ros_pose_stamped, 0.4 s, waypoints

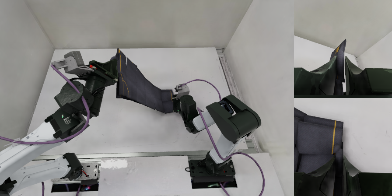R 353 -180 26, 89 17 -42, 19 -98 1, 12. L 290 105 419, 98 -14 14, -20 -79 58, 12. Camera -107 2 856, 50 -3 -87, -3 -100 1
right_pose: {position: {x: 0.3526, y: -0.1798, z: 0.0260}, orientation: {x: -0.838, y: -0.084, z: -0.537, w: 0.047}}
right_gripper: {position: 0.0118}
left_pose: {position: {x: 0.2898, y: 0.1053, z: 0.4191}, orientation: {x: 0.635, y: 0.157, z: 0.700, w: 0.286}}
left_gripper: {position: 0.0115}

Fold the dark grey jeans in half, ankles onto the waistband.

right_pose: {position: {x: 0.3570, y: -0.2333, z: 0.0461}, orientation: {x: -0.826, y: -0.086, z: -0.553, w: 0.061}}
right_gripper: {position: 0.0000}
left_pose: {position: {x: 0.3030, y: 0.0952, z: 0.3585}, orientation: {x: 0.664, y: 0.188, z: 0.658, w: 0.301}}
left_gripper: {position: 0.0000}
